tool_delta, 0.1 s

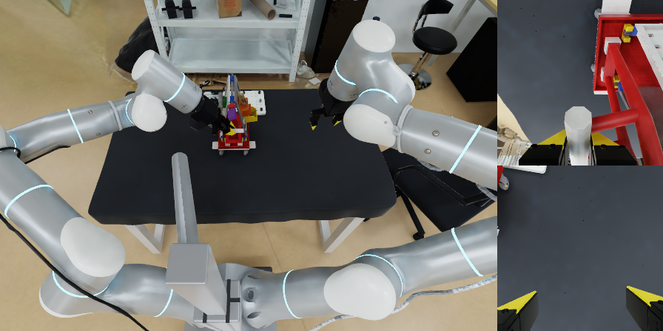R 274 710 636, -5 98 17, 97 0 26, 76. L -47 764 651, 64 77 1, -3 1 100, 16. Camera 965, 1 84 55, 100 -2 0

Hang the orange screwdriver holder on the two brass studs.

R496508500499500504499 L499505501500500500484
